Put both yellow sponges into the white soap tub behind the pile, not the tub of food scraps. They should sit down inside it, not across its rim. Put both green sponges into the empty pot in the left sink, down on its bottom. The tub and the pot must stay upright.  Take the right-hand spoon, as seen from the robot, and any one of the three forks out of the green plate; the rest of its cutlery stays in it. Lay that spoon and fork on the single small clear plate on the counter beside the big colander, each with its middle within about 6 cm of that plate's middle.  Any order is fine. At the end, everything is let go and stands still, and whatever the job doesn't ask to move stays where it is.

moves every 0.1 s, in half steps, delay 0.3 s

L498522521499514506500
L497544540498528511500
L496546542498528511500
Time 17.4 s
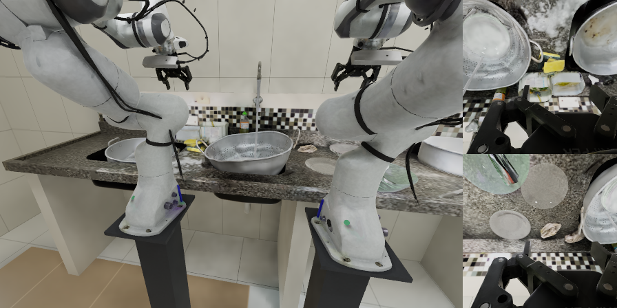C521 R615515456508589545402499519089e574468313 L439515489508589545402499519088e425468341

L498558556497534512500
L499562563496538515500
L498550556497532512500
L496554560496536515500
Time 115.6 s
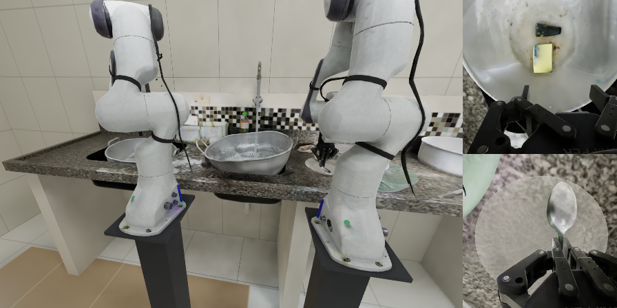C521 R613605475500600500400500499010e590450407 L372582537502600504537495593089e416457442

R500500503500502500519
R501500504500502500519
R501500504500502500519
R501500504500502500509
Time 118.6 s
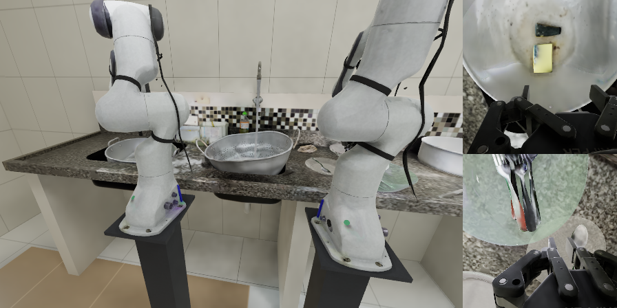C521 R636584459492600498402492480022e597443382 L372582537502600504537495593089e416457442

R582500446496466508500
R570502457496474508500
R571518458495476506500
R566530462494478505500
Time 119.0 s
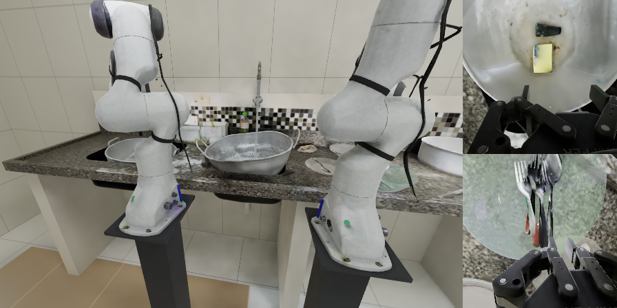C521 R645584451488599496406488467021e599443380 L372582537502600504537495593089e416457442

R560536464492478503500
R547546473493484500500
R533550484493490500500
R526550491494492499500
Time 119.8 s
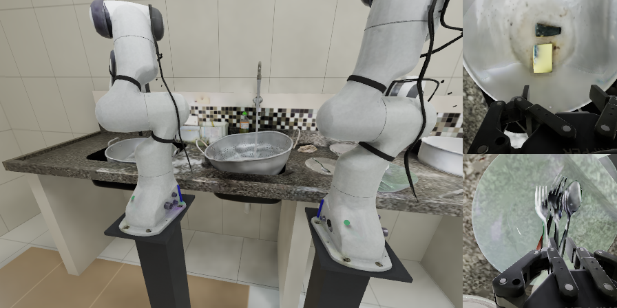C521 R655589443483598493413482455021e601445388 L372582537502600504537495593089e416457442

R520534498498494497500
R522534496498494497500
R524530495498496497500
R524524495499496496500
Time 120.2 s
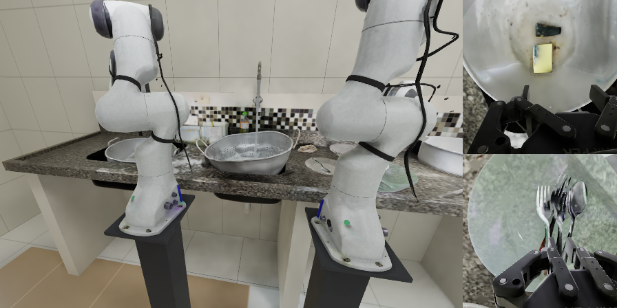C521 R655592443483598493413481455021e601446393 L372582537502600504537495593089e416457442

R524520495499494496500
R522516496499494496500
R519514496498494497500
R519514496
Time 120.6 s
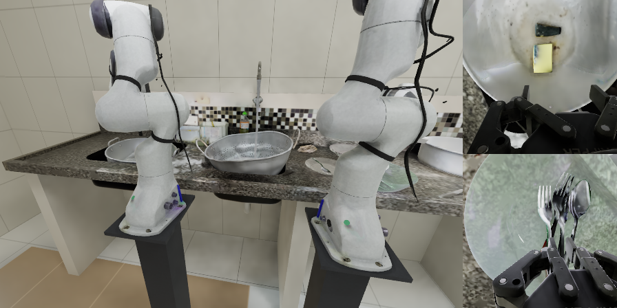C521 R655595443483598492413481455021e602447396 L372582537502600504537495593089e416457442

R518514494
R515510497
R509506499
hold
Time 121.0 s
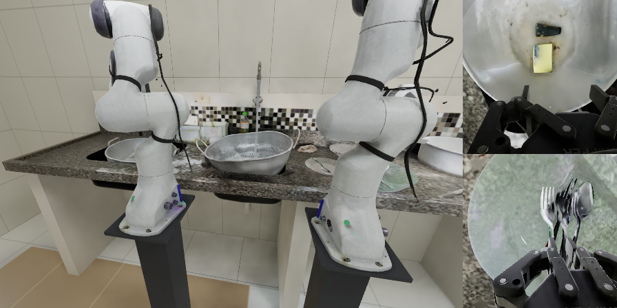C521 R656595443484598492413482454021e602447397 L372582537502600504537495593089e416457442

hold
R497496502
R496496501
R496496501
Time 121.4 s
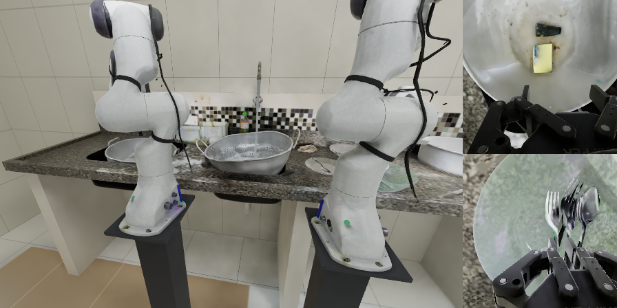C521 R658597442485598490414482453021e603448399 L372582537502600504537495593089e416457442

R496496501
R496496501
R496496501
R496496501
R496496501
R496496501
R496496501
R496496501
R496496501
R496496501
R496498498
R496498498
R495500496
R495500496
R495502496
R495500496
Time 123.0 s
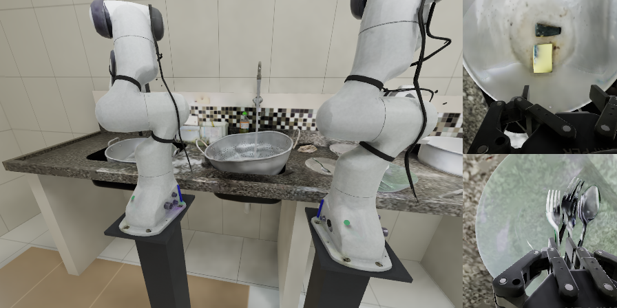C521 R658596443485598491414483453021e602448399 L372582537502600504537495593089e416457442

R498500497
hold
hold
hold
hold
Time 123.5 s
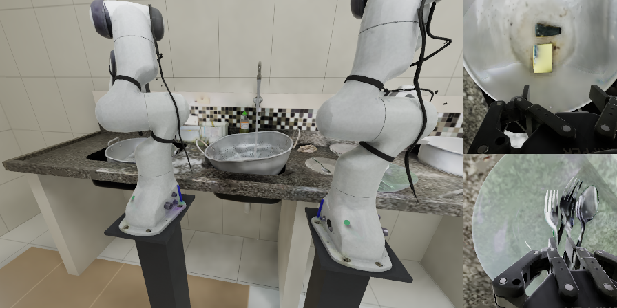C521 R658597442485598491414482453021e602448398 L372582537502600504537495593089e416457442

R499502498
R497504500
R497512500
R498516501
R500516500
R502522503
R505526504
R507526503
R511528502
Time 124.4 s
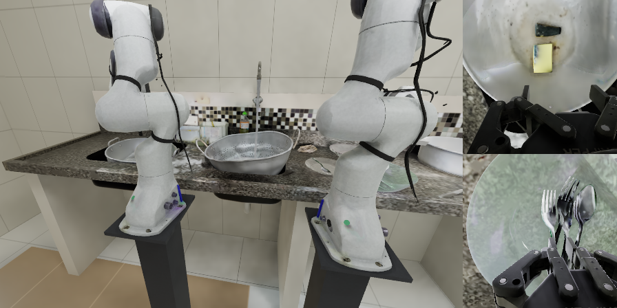C521 R657597442484598491413481454021e602448398 L372582537502600504537495593089e416457442

R513528501
R514530499
R516532498
R516530498
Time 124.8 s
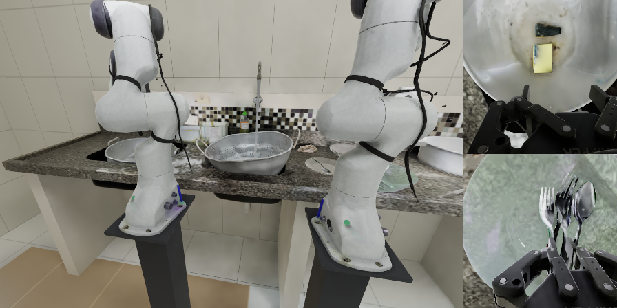C521 R655598442483598492413481454021e602448398 L372582537502600504537495593089e416457442

R516528498
R517526500
R517524500
R517524500
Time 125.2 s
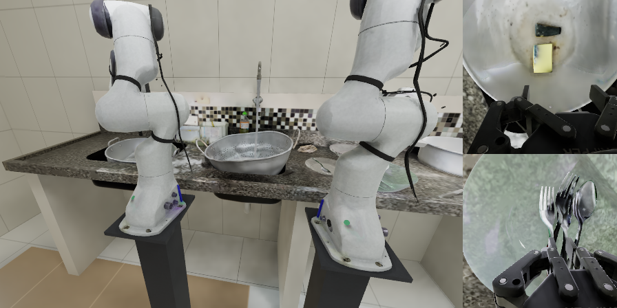C521 R655598442483598493413481454021e602448399 L372582537502600504537495593089e416457442

R516522498
R513518498
R510518497
R510516497
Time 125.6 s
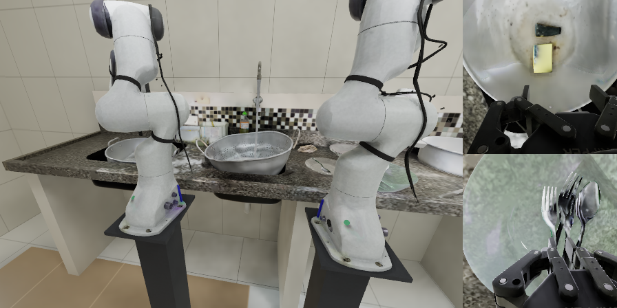C521 R656599443484598493413482453021e603448400 L372582537502600504537495593089e416457442

R509516499
R509516499
R509508499
R509498499
R513496501
R516492501
R516492501
R516494501
R514494499
R512494499
R512494499
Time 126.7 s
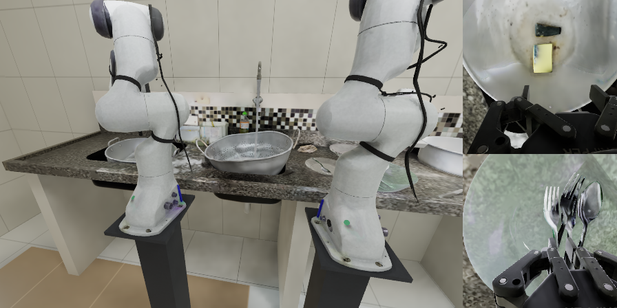C521 R656599443484599493413483453021e603449400 L372582537502600504537495593089e416457442

R512494499
R510494497
R508496497
R505496496
R502498496
hold
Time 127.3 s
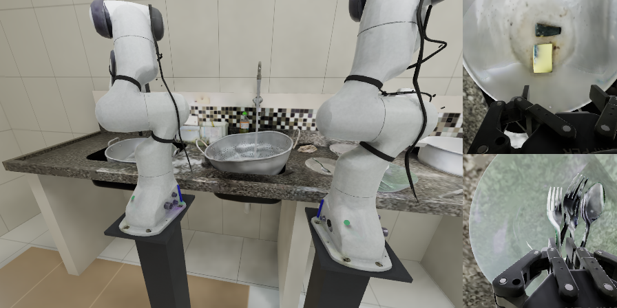C521 R658599443485599492414483452021e603449401 L372582537502600504537495593089e416457442

hold
hold
hold
R497506500
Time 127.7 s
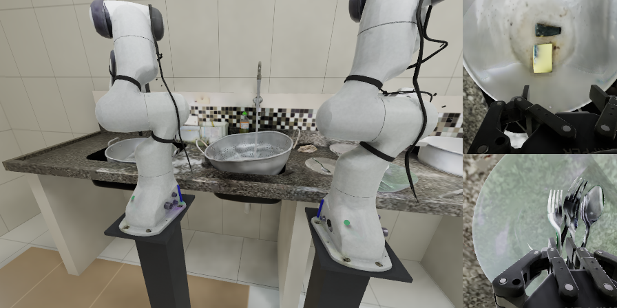C521 R658599443485598491414482453021e603449401 L372582537502600504537495593089e416457442

R497512500
R496514501
R496514501
R498514504
R497512507
R497512510
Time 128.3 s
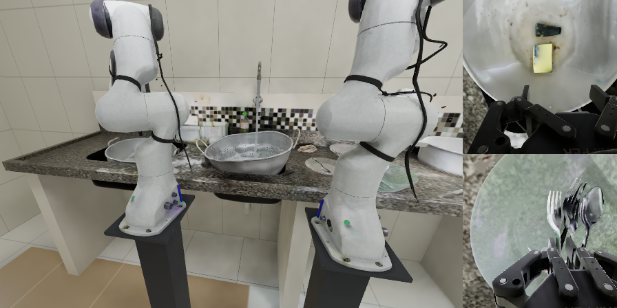C521 R658600442485598490414482453021e603449402 L372582537502600504537495593089e416457442

R498510511
R499508513506502498500
R501506512507502500500
R501506512507502500500
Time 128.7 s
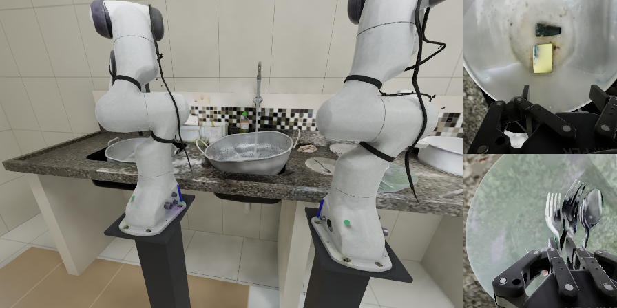C521 R658601441484598489414481453021e603450403 L372582537502600504537495593089e416457442

R500506510
R499506506
R500504503
hold
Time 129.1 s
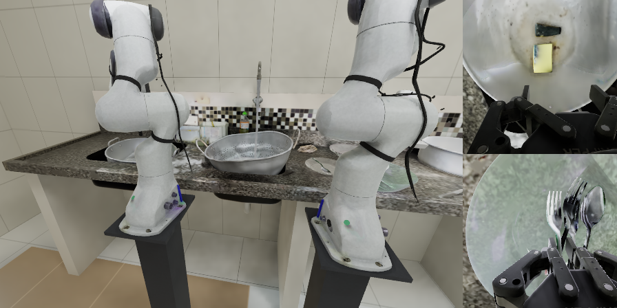C521 R658601442484598490413482454021e603450403 L372582537502600504537495593089e416457442

hold
hold
hold
R499498498500500500479
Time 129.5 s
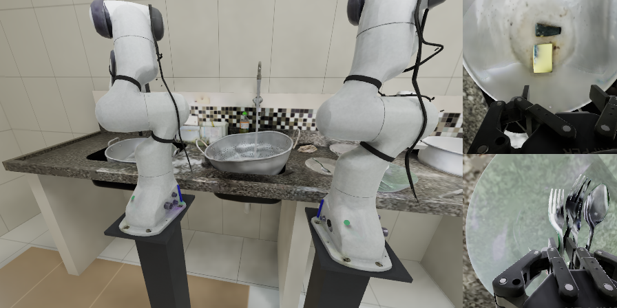C521 R658602443485598491413482453021e604450404 L372582537502600504537495593089e416457442

R499498498500500500479
R499498498500500500480
R502498499500500497491
R499498498499500498491
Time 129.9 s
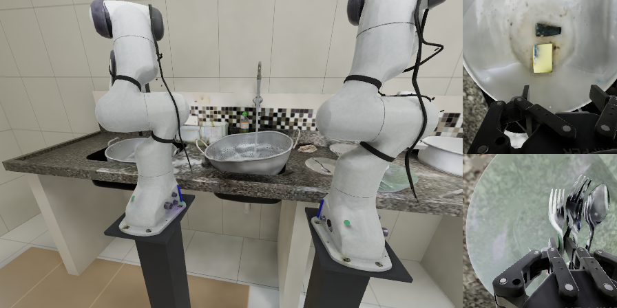C521 R658602443484598491413482453015e604450404 L372582537502600504537495593089e416457442

R499498498499500498491
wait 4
R496498498
R496498498
R496498498
R496498498
R496498498
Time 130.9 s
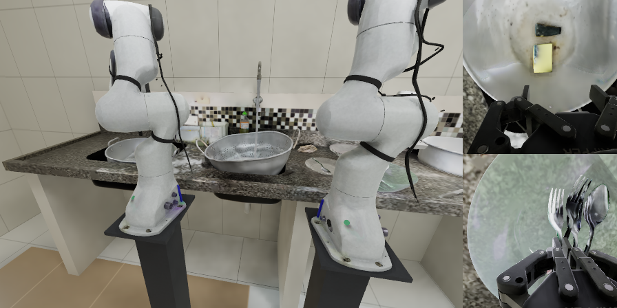C521 R658602443485598492413483453009e604450404 L372582537502600504537495593089e416457442

hold
hold
hold
hold
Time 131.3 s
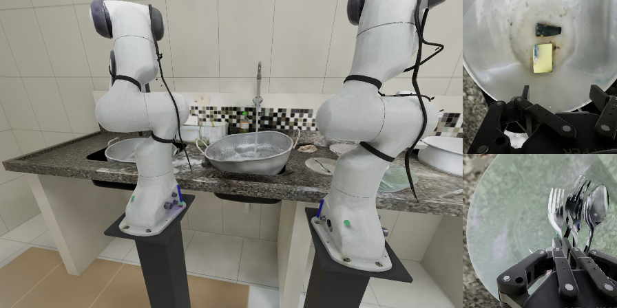C521 R658602443485598491413483453009e603450404 L372582537502600504537495593089e416457442

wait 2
R498480501
R498462501
R491434509
R483412515
R470392524504500505491
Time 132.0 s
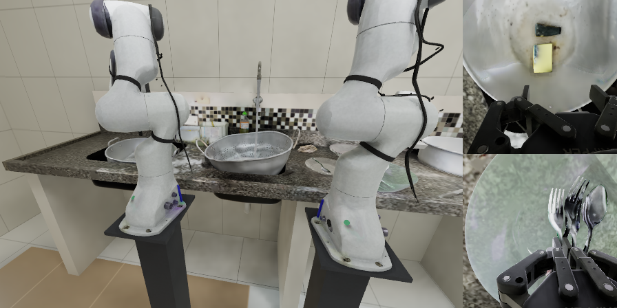C521 R658601442486599490413483453009e603449402 L372582537502600504537495593089e416457442

R461382528505500506491
R468410521505500506491
R481442511504502505491
R493474500
